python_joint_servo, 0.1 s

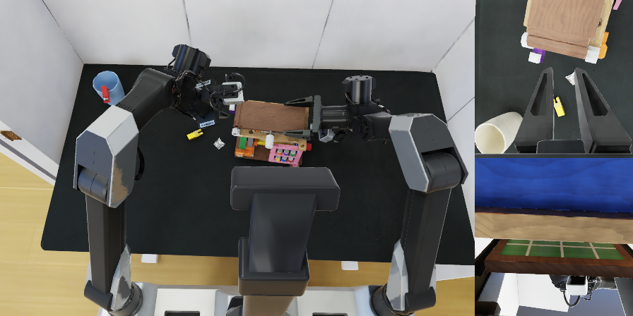R joints 13 119 -71 -14 62 137, 417 -82 178, 13 96 -27, -99 13 -1, 82. L joints -26 115 -109 45 -16 59, 410 83 229, 27 -52 -81, -96 -11 -25, 21. Camera -30 40 968, 39 1 -92, 1 -100 -1
right.servo_j([0.230, 2.073, -1.246, -0.248, 1.080, 2.391])
right.gripper.move(0.082)
left.servo_j([-0.459, 1.999, -1.899, 0.783, -0.284, 1.026])
left.gripper.move(0.021)

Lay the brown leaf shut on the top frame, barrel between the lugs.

right.servo_j([0.231, 2.086, -1.231, -0.275, 1.084, 2.381])
right.gripper.move(0.041)
left.gripper.move(0.023)
